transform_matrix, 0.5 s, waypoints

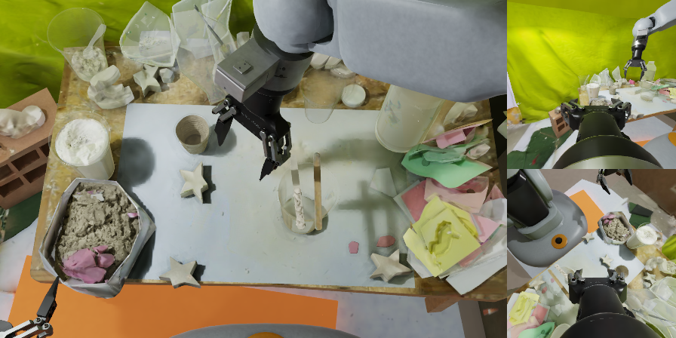R 456 25 129, -22 21 -95, 68 73 1, 77. L 304 320 135, 93 -26 -25, -27 -96 0, 102. Camera 101 16 961, 38 -1 -93, -2 -100 0
right matrix: -0.703 0.678 -0.215 0.456 0.645 0.735 0.210 0.025 0.301 0.009 -0.954 0.129; gripper: 0.077
left matrix: 0.239 -0.273 0.932 0.304 -0.070 -0.962 -0.264 0.320 0.968 -0.003 -0.249 0.135; gripper: 0.102

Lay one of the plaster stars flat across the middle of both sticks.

right matrix: -0.255 0.964 -0.080 0.460 0.910 0.267 0.318 0.073 0.327 0.008 -0.945 0.080; gripper: 0.078
